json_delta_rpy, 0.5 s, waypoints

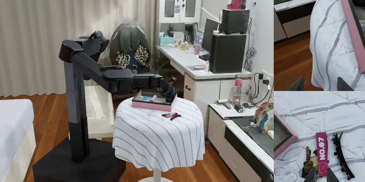R 623 -32 126, 33 41 -85, 77 -64 0, 12. L 274 342 93, 87 2 -50, 2 -100 -1, 36. Camera 993 -1662 788, -32 88 -34, 94 34 0

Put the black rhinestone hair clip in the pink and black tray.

{"right": {"position": {"x": 31.2, "y": -32.4, "z": -83.8}, "rotation": {"roll": -0.8, "pitch": 1.1, "yaw": -4.0}, "grip": 0.40}, "left": {"position": {"x": 0.3, "y": 0.0, "z": 0.1}, "rotation": {"roll": 0.0, "pitch": 0.0, "yaw": 0.1}, "grip": 0.35}}
